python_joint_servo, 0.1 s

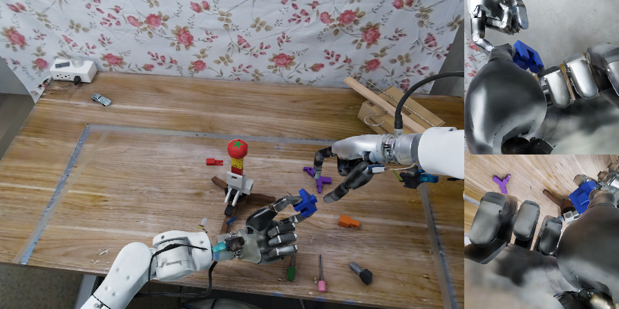R joints -55 -70 5 -124 2 -6 58, 440 -202 255, -27 55 -79, -96 -18 21, 54, tips 26 -127 249, 26 -193 248, 29 -143 144, 51 -138 138, 63 -148 117. L joints 59 17 27 -107 -95 43 16, 414 -164 217, 26 -75 61, -4 -64 -77, 38, tips -45 146 230, -45 196 230, -14 157 133, 6 159 130, 23 168 117. Camera 36 -36 891, 60 4 -80, 6 -100 0
right.servo_j([-0.964, -1.215, 0.095, -2.166, 0.032, -0.111, 1.010])
right.gripper.move(0.054)
right.move_thumb(0.026, -0.127, 0.249)
right.move_index(0.026, -0.193, 0.248)
right.move_middle(0.029, -0.143, 0.144)
right.move_ring(0.051, -0.138, 0.138)
right.move_little(0.063, -0.148, 0.117)
left.servo_j([1.036, 0.293, 0.474, -1.861, -1.664, 0.757, 0.278])
left.gripper.move(0.038)
left.move_thumb(-0.045, 0.146, 0.230)
left.move_index(-0.045, 0.196, 0.230)
left.move_middle(-0.014, 0.157, 0.133)
left.move_ring(0.006, 0.159, 0.130)
left.move_little(0.023, 0.168, 0.117)

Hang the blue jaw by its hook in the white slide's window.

right.servo_j([-0.846, -1.200, -0.036, -2.164, -0.017, -0.126, 0.988])
right.gripper.move(0.056)
right.move_index(0.026, -0.192, 0.248)
left.servo_j([1.117, 0.307, 0.453, -1.963, -1.718, 0.747, 0.346])
left.gripper.move(0.000)
